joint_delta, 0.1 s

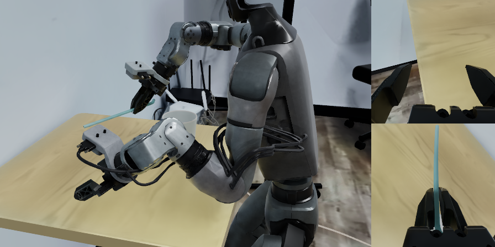R joints -79 -60 51 -19 89 61 -15, 316 -59 146, 50 39 -78, 75 -64 16, 6. L joints -20 14 21 -37 39 76 -69, 288 215 89, 75 -21 -62, -24 -97 3, 82. Camera -87 836 508, 27 -88 -38, -96 -29 0

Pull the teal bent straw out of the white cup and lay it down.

R518594551524402460460494
